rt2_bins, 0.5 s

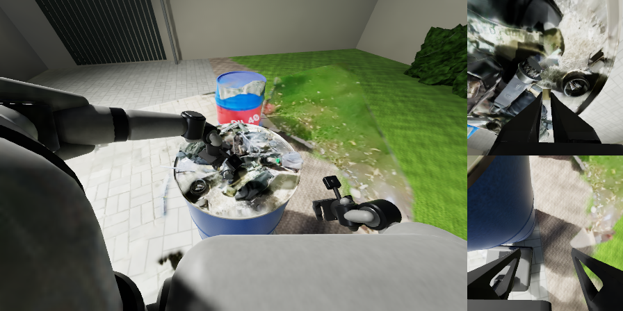R 347 -296 -17, 52 -8 -85, 8 -99 15, 89. L 465 127 86, 1 1 -100, -76 65 0, 14. Base. Camera 66 60 556, 70 0 -72, -1 -100 0

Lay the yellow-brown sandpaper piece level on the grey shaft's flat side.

0 128 128 128 128 128 128 2 174 112 126 127 132 129 227 128 128 128
